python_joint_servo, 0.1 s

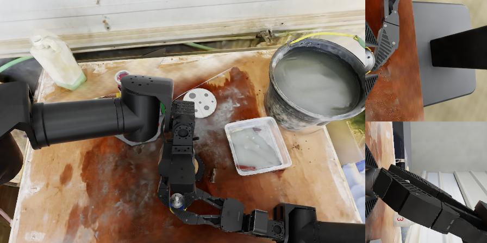R joints -29 -59 98 -102 -26 -48 -4, 243 3 82, 31 95 2, 95 -31 0, 35. L joints -92 19 -108 -94 23 -24 -86, 239 3 115, -49 5 -87, 10 99 0, 36. Camera 155 -5 761, 44 -3 -90, -7 -100 0
right.servo_j([-0.501, -1.027, 1.712, -1.781, -0.455, -0.846, -0.065])
right.gripper.move(0.035)
left.servo_j([-1.603, 0.336, -1.881, -1.639, 0.402, -0.428, -1.494])
left.gripper.move(0.036)

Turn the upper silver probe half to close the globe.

right.gripper.move(0.000)
left.servo_j([-1.581, 0.253, -1.880, -1.547, 0.397, -0.577, -1.575])
left.gripper.move(0.032)
